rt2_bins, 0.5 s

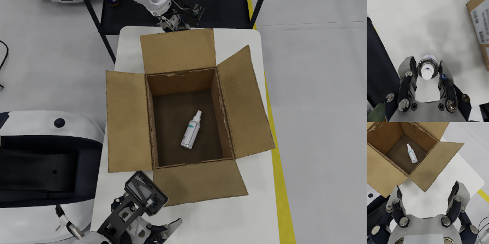R 431 -189 292, 51 50 -70, 70 -72 0, 107. L 504 387 85, 46 -19 -87, -39 -92 -1, 48. Camera 482 -195 813, 1 33 -94, 100 -4 0

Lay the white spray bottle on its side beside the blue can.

0 128 128 128 128 128 128 0 126 128 167 129 129 116 73
